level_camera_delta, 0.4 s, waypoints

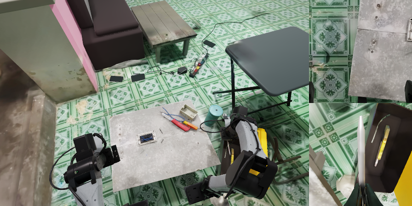R 413 816 249, 18 98 1, 98 -18 -6, 6. L -222 671 119, -11 94 32, 94 0 34, 97. Camera 893, 0 86 50, 100 0 0

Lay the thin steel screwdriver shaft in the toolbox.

R609631438488525488494 L500500500500500500501
